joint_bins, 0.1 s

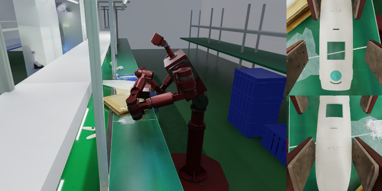R joints 160 -104 -99 -101 39 118 -48, 453 -9 135, 2 67 -75, 100 -2 0, 36. L joints -18 85 -15 -112 -74 86 -11, 455 46 146, 1 -40 -91, -100 3 -2, 59. Base. Head 6 60. Camera 337 1569 762, 6 -94 -34, -100 -6 0

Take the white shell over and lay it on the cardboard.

129 127 129 128 128 130 129 0 126 129 126 128 126 129 127 198 128 128 128 128 128
